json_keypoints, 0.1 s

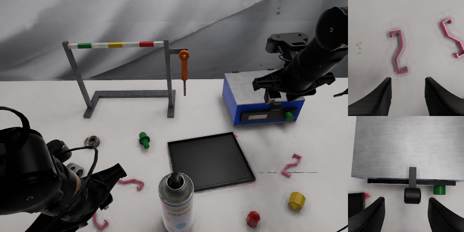R 450 -238 132, 41 5 -91, 9 -100 -2, 46. L 203 157 83, 26 4 -96, 63 -77 14, 37. Camera 16 -12 480, 73 4 -68, 1 -100 -5
{"right": {"points": [400.3, -244.7, 240.9, 446.7, -205.4, 132.3, 452.8, -271.6, 131.2]}, "left": {"points": [171.7, 151.4, 199.0, 220.9, 134.8, 87.1, 185.2, 178.2, 79.4]}}

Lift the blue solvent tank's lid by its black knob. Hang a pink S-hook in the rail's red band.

{"right": {"points": [401.3, -246.7, 240.0, 447.8, -208.7, 131.1, 453.5, -273.8, 130.3]}, "left": {"points": [177.4, 139.7, 186.7, 222.8, 133.3, 72.4, 184.0, 173.6, 68.4]}}
